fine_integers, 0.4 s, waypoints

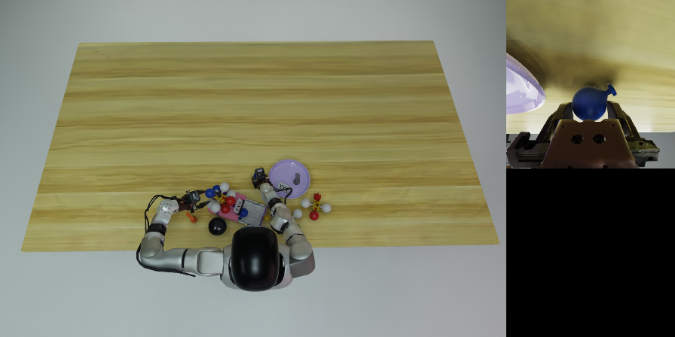R 393 -6 28, 69 23 -69, -29 96 3, 39. L 252 202 173, 40 -73 -56, 90 42 10, 36. Camera -25 -7 1230, 36 2 -93, 1 -100 -2
39306,-636,2835,-3317,23165,1808,3883,25166,20227,17262,12407,18360,-5357,3606

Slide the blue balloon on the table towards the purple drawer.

38504,-440,4035,-3716,23176,2008,0,25068,20223,17252,12412,18292,-5398,3698
